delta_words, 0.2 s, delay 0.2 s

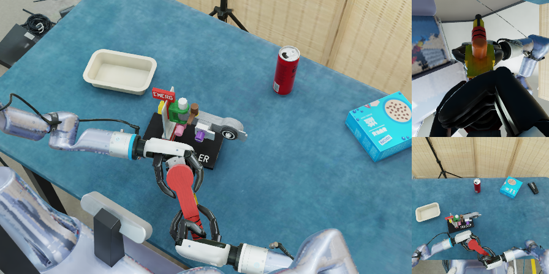R -34 994 468, -18 32 93, -96 16 -24, 31, tips -24 93 115, -43 116 139, -31 76 72, -48 78 65, -63 79 55. L -46 964 498, 26 -1 -97, 95 -19 26, 40, tips 11 91 119, 31 123 141, 28 79 84, 44 75 72, 59 76 62. Camera 1135, 0 83 55, 100 0 0

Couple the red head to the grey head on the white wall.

R right 3 up 27 away 4 ccw 3 tipright 10 close 31i500501500 L left 20 down 16 away 40 tipaway 4 tipleft 1 open 8t500500500i500499500l500500500
